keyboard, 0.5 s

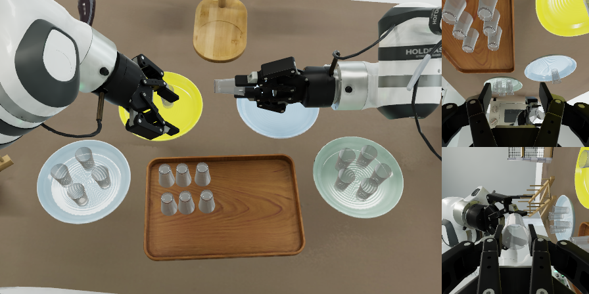R 52 657 489, -100 -1 -2, -1 100 -1, 33. L -68 672 438, 61 79 3, -4 -1 100, 67. Camera 850, 2 87 49, 100 -2 0

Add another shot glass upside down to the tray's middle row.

R> x33 L> d20 r15 w35 i1 l18
